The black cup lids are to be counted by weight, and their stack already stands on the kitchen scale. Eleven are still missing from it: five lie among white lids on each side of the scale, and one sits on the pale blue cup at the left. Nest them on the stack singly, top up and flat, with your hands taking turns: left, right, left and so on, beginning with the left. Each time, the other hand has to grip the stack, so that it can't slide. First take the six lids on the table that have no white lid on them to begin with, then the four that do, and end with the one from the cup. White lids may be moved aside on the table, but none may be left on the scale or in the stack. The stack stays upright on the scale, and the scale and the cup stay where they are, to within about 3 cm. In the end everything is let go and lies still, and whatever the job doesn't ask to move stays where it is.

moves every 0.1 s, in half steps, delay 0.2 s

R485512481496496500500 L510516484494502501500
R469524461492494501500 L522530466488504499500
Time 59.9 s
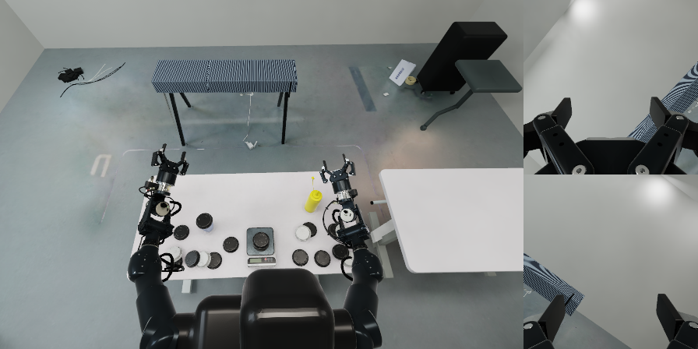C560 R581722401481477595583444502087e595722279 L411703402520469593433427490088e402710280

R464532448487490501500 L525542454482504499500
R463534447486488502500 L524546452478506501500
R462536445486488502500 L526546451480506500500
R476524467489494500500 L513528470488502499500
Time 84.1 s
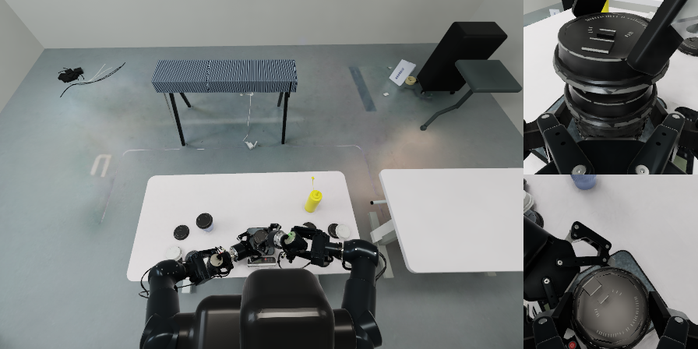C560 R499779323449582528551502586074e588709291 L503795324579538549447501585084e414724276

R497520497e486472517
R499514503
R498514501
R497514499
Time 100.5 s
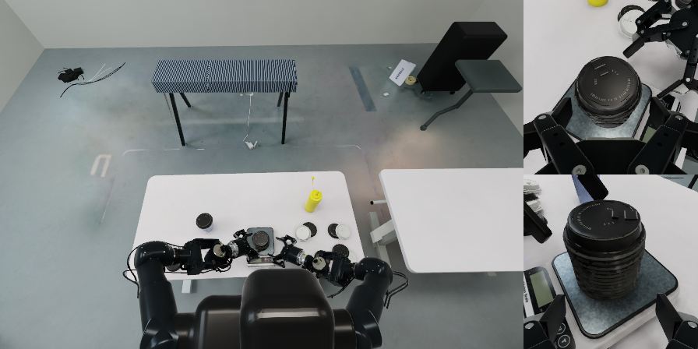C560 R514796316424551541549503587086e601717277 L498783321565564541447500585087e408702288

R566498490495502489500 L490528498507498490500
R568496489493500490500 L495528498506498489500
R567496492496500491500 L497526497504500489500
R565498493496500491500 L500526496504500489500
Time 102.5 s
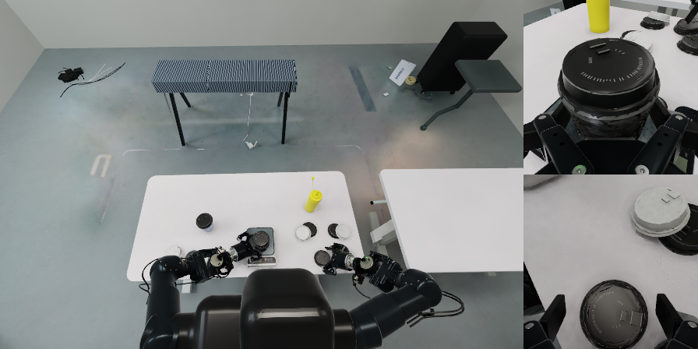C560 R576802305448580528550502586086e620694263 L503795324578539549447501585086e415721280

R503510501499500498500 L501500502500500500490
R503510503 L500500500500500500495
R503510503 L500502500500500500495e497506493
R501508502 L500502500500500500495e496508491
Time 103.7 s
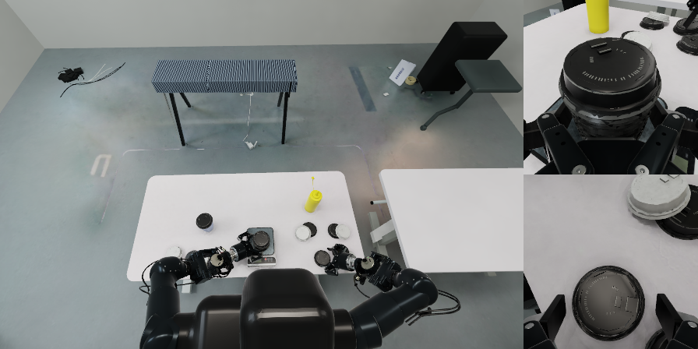C560 R578806304449582527551503586086e619697264 L503795324578538549447501585083e415722279

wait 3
R496512502
R495526502
R495528502
R495524502
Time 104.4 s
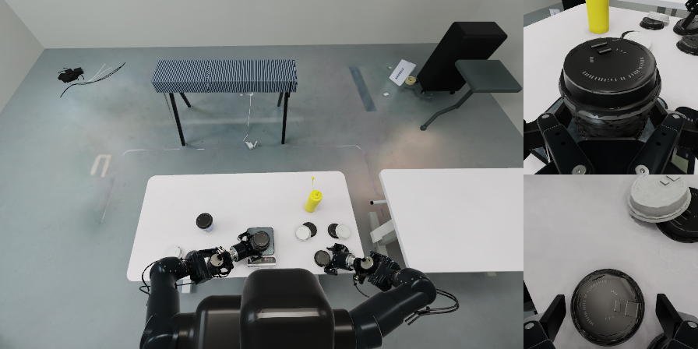C560 R577807305449581528550503586086e619698265 L503795324578538549447501585083e415722279

R498514501499500498495
R500506500499500498495
R502502499500500500490
R502502499500500500490
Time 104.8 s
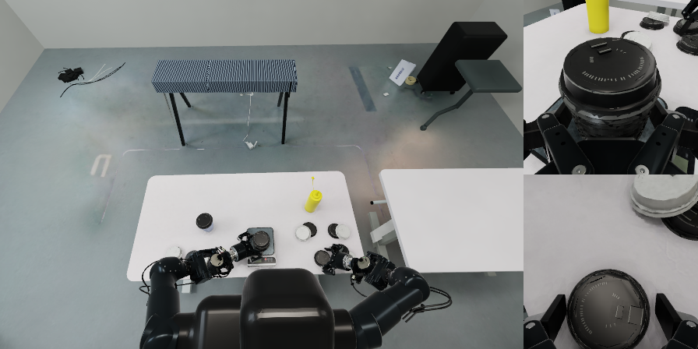C560 R576810305449581527550503586084e617701266 L503795324578538549447501585083e415722279

R502502499500500500490
R501500497500500500490
R501500497500500500490
R501500497500500500495
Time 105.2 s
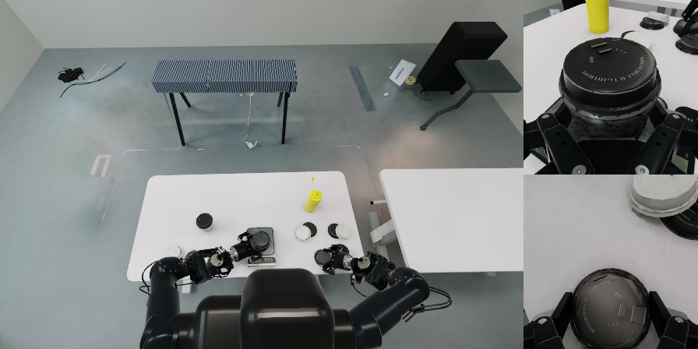C560 R576811306449581527550503586074e617701266 L503795324578538549447501585083e415722279

R502500499499500498495
R502484499499500498495
R502468499500500500505
R502446504
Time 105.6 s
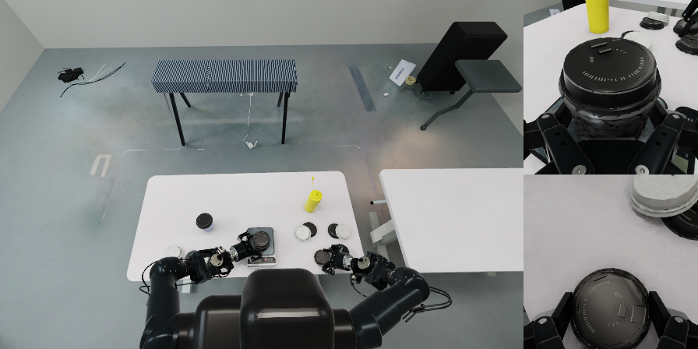C560 R576810305449582527550503587074e618699265 L503795324578538549447501585084e415722279

R502434504
R502454504
R501482506
hold
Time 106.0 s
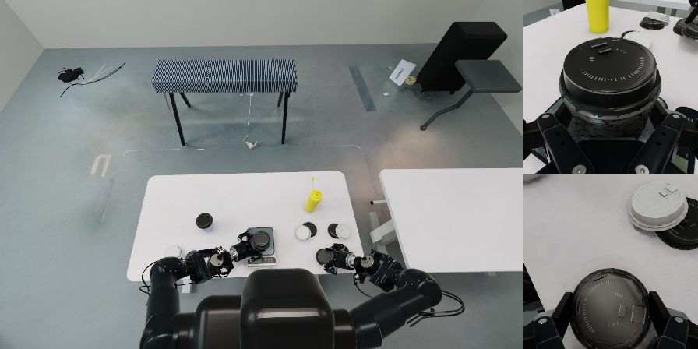C560 R577800305449581527550503586074e620693263 L503795324578538549447501585084e415722279

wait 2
R481486506
R460472509
R433454517
R421446520
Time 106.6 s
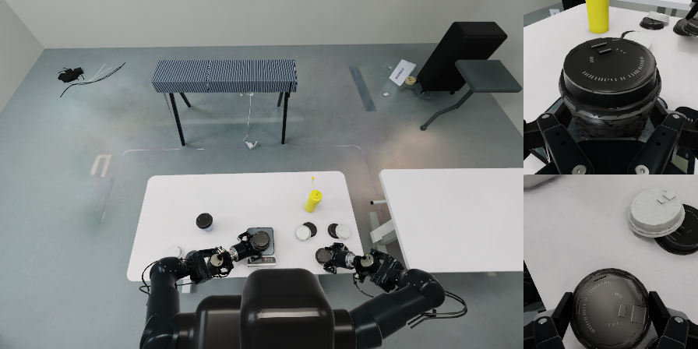C560 R574798305449582527550503586074e621691263 L503795324578538549447501585084e415722279

R412440524
R411440522
R407438522
R404438521
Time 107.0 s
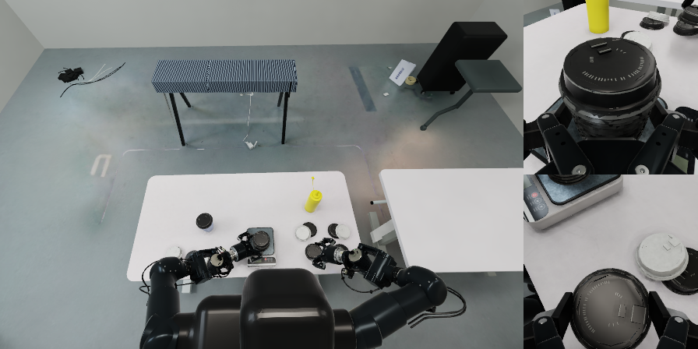C560 R557787310450582527551503586074e620688266 L503795324578538549447501585084e415722279

R414448519
R424458517
R434466514
R430474514
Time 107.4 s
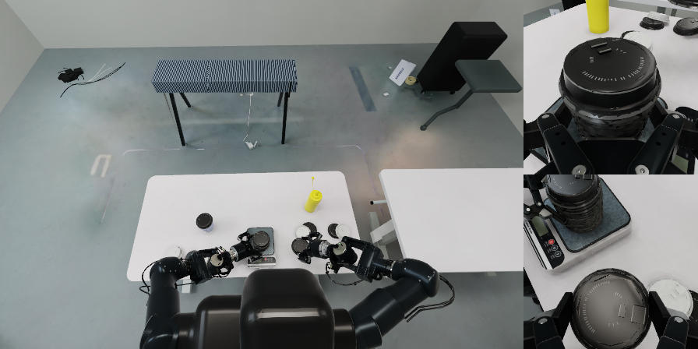C560 R541777313450582527551503586074e616688272 L503795324578538549447501585084e415722279

R425482514
R425486514
R428492515
R426498516
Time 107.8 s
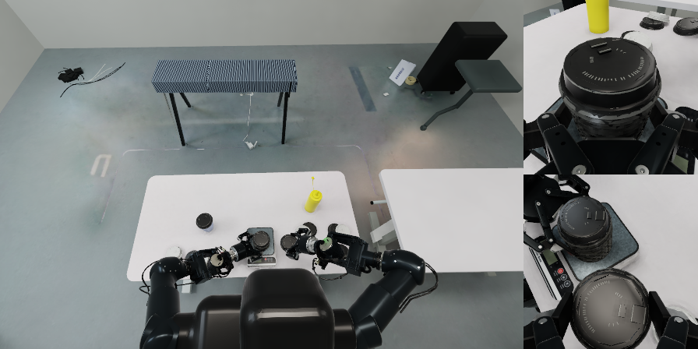C560 R529773316449582527551503586074e611690279 L503795324578538549447501585084e415722279

R425500514
R428502515
R426506516e435502545
R431506513e434496543
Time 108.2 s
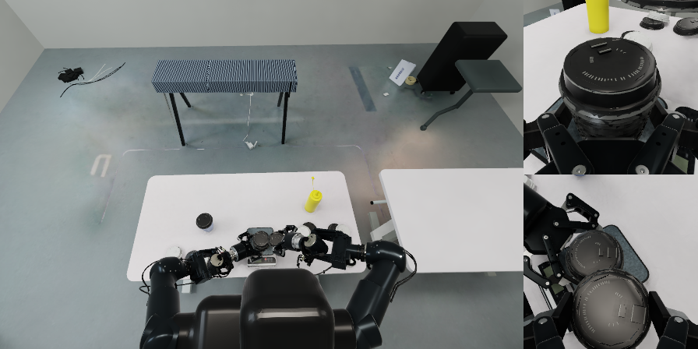C560 R515773319449582527551503586074e601695288 L503795324578538549447501585084e415722279

R442510513
R455514512
R462514508
R477508504e473492512
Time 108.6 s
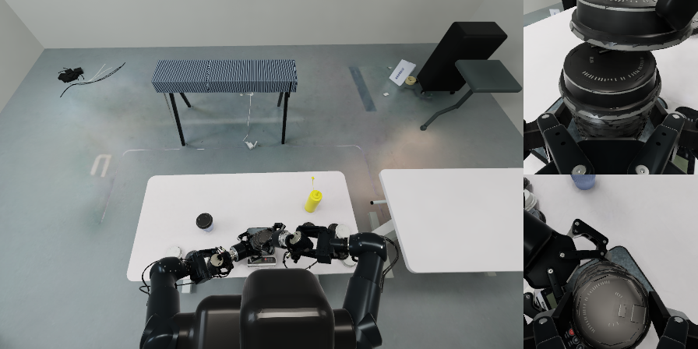C560 R503775322449582527550503586074e590696295 L503795324578538549447501585084e415722279

R491514500e482490508
R501520502
R500520500
R497518499
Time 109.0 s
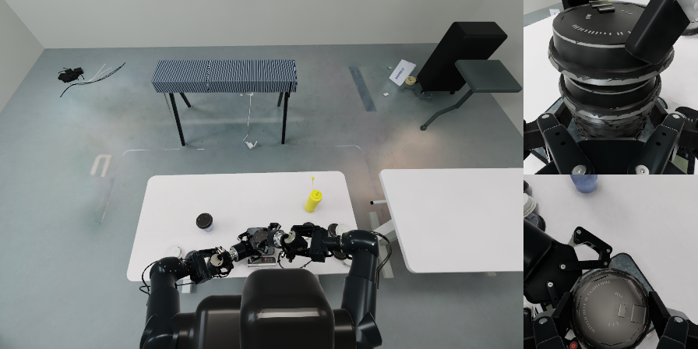C560 R499777323449581527550503586074e585696297 L503795324578538549447501585084e415722279

R497516499
R499516498
R499516498
R499514498
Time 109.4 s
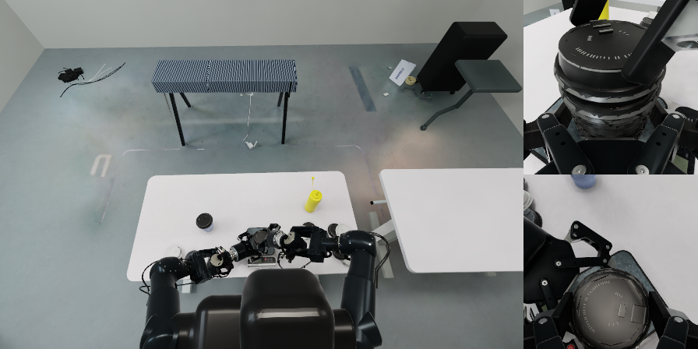C560 R499780323449581527550502586074e584698297 L503795324578538549447501585084e415722279

R499508498500500500514
R499502498500500500514
R499502498500500500510e495492504
hold
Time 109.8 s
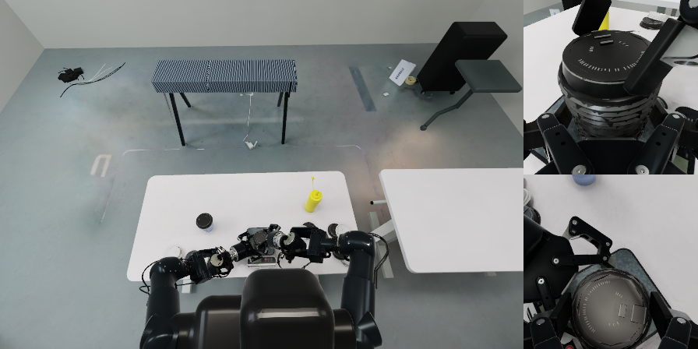C560 R499782323449581527550503586085e584699297 L503795324578538549447501585084e415722279

hold
hold
hold
hold
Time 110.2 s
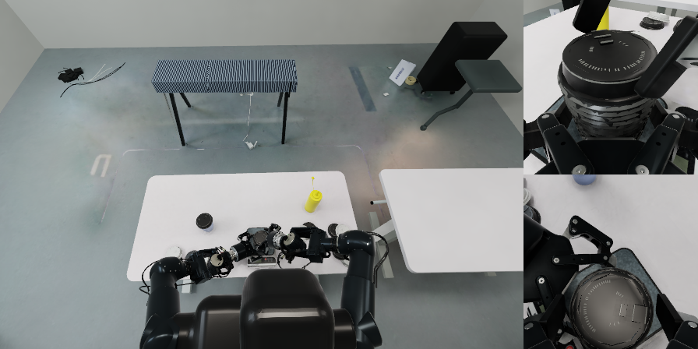C560 R499783323449581527550503586087e583698297 L503795324578538549447501585084e415722279

hold
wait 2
R511496495502500504500 L500500500500500500514
R523494488503500507500 L500500500500500500505
R535496484507500510500 L480496489
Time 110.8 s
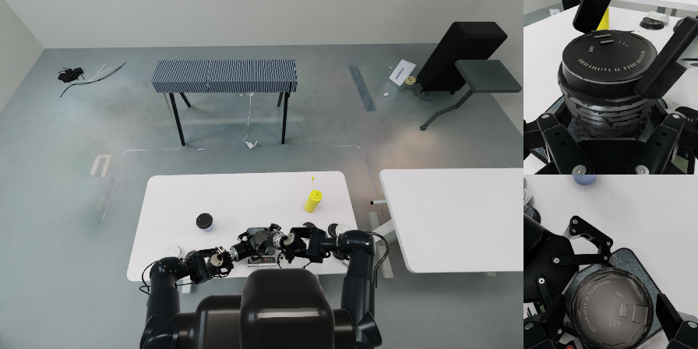C560 R499782322448581528550503587087e585698296 L503795324578538549447501585084e414721279

R535498484508500514500 L462490478498500501500
R531506486506502513500 L441490472493498503500
R525514487505502511500 L433488473489498505500
R517514490504500509500 L440488483492498506500
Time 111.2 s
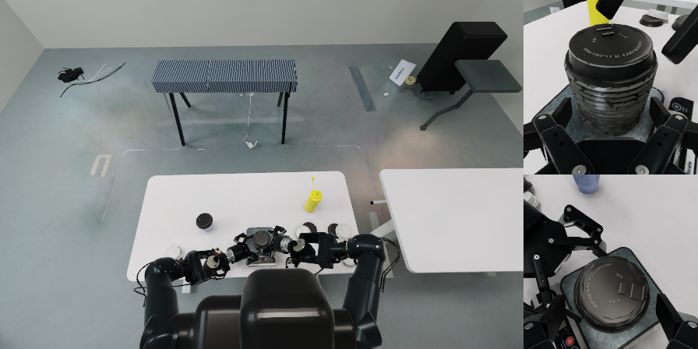C560 R504781320441575532549502587087e591699293 L498794321578540548447501585087e410720278

R514518492502500510500 L440492488492498506500
R510522498504502509500 L433494488490498507500
R512526497504502509500 L430496490490498507500
R508526499504500509500 L431496492490498507500
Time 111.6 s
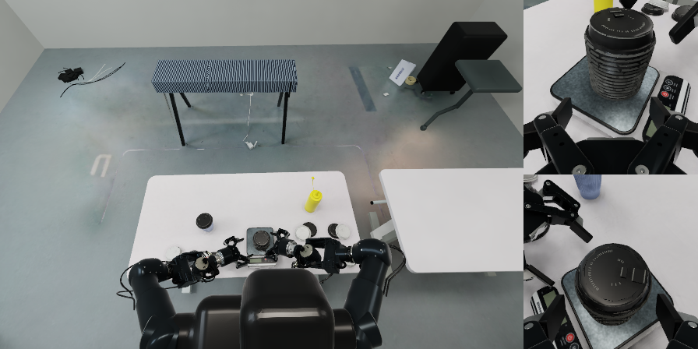C560 R506784318435568535549503587087e596702290 L483793317575548546445506584087e400712276

R506526499504500509500 L430498490490498507500
R504524500506500508500 L431498492492498506500e463472477
R503526497504500509500 L431498492490496507500e465472476
R501526497504500509500 L428498491488496508500
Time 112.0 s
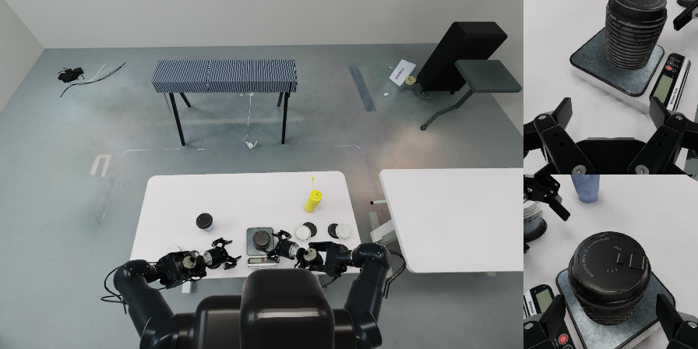C560 R507788319431562537549503587087e596707288 L471793315572554543444509583087e393706274

R501524497504500509500 L432498491490498507500
R497524499504500509500 L431498494492498506500
R496524502504500509500 L427500493490498507500
R496522502506500508500 L428500495491496509500
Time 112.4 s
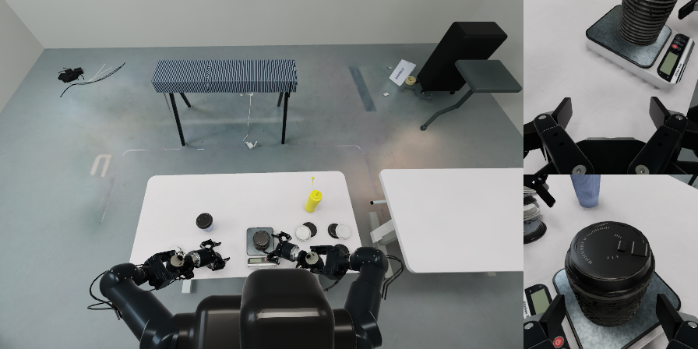C560 R507793319426554540549503587087e595713285 L456794312569561539442513581087e387700269

R493516503506500508500 L430500494491496509500
R486512504504500509500 L429500493490498507500
R484508507504500509500 L428500495493498508500
R484506507503500507500 L430502496493498508500
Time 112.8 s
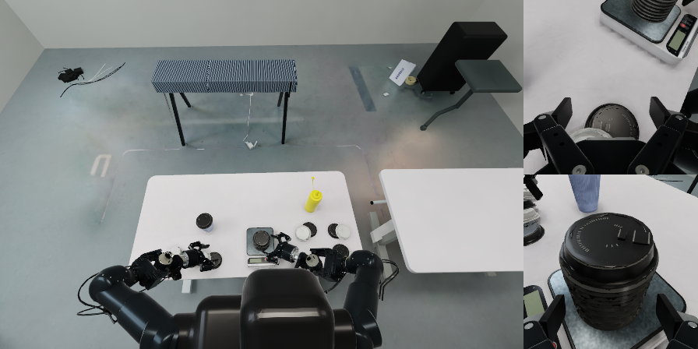C560 R505796320423548542549502587087e593717284 L443794310565567535441516579087e384696267

R484506507 L429504493490498507500
R484504507502500504500 L430506494490498507500
R488502508 L439508497492498506500
R492504506 L453508497494498505500
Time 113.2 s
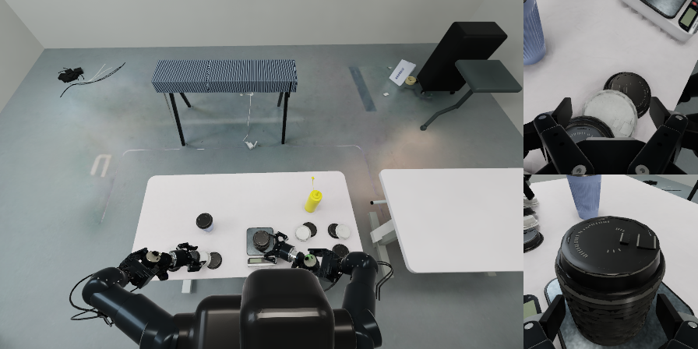C560 R502797321421544543549503587087e590721283 L429796308561573531439519577087e382693265

R492502506 L463508497495498504500
R493502503 L472506495495498504500
R495502502 L477506497
R498502501500500500495 L485508500498500501500
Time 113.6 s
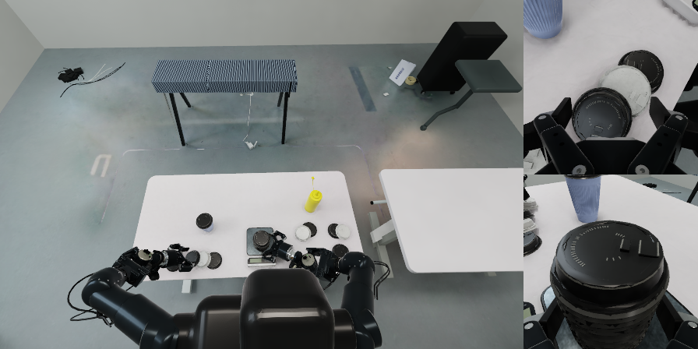C560 R500797323421543543549503587087e588722283 L419797308558577528437520575087e382693264

R500502500500500500495 L492512501
R501502502500500500490 L500512500497500499500
R501502502500500500490 L500512500
R500502500500500500495 L500512500
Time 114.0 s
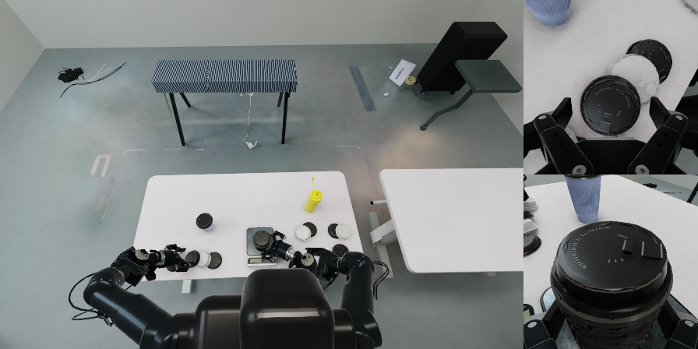C560 R499797323421543543549503587084e588722283 L415799307556578527436521574087e382694265

R502502499499500498495 L500512500
R502502499499500498495 L504506500
R502502499500500500505 L507502501
L508498503
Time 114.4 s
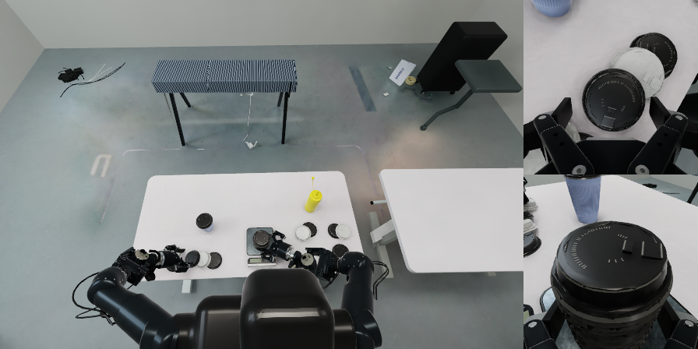C560 R499797323421543543549503587084e588722283 L414801307556579526436521574087e383696265

L508498503
L508498503
L508498503
L505498502
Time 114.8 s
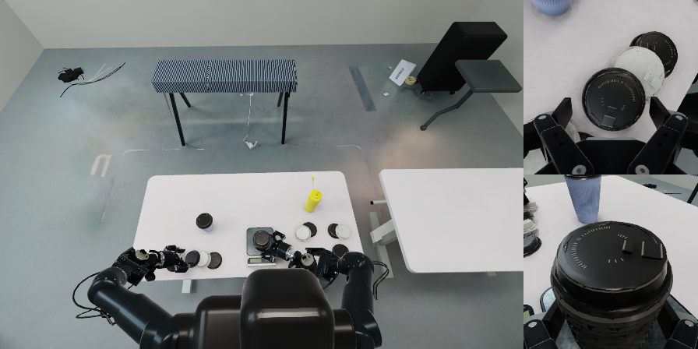C560 R499797323421543543549503587084e588722283 L414802307556579526436521574087e383696265

L505500502
hold
hold
hold
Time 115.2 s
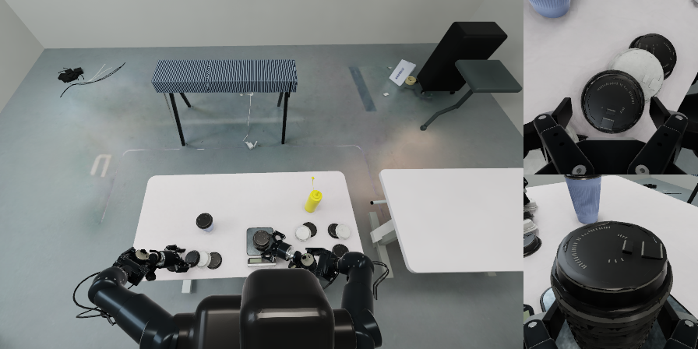C560 R499797323421543543549503587084e588722283 L415802307557578526436521574087e383696265

hold
L505510502
L512522503
L514526502
L513524501
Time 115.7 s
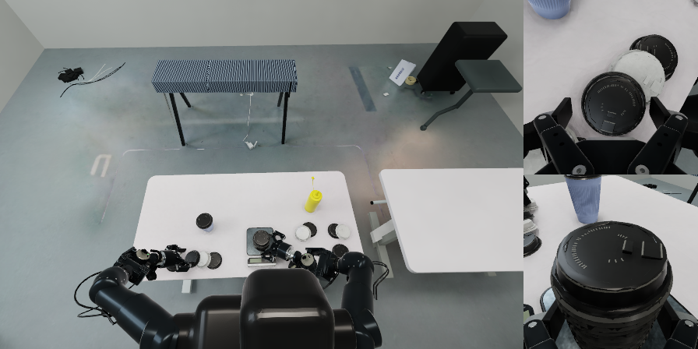C560 R499797323421543543549503587084e588722283 L415803308557578527436521574087e384697266

L506514499498500501495
L503506497498500501495
L497502499498500501490
L499500498498500501490
